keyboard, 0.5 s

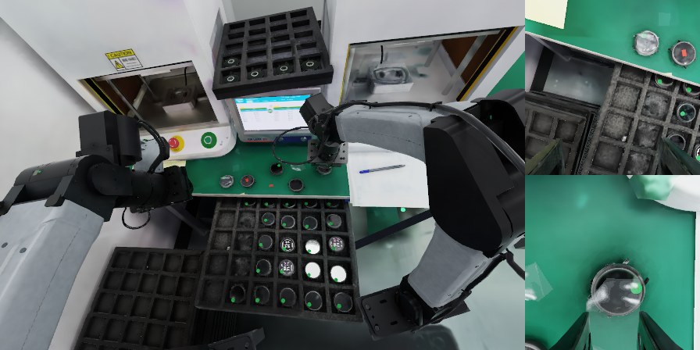R 103 546 370, 4 95 30, 99 0 -15, 32. L -255 385 217, -10 89 44, 98 0 22, 60. Camera 607, -13 84 52, 99 15 0

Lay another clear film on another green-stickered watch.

R> d1 f9 w4 x5
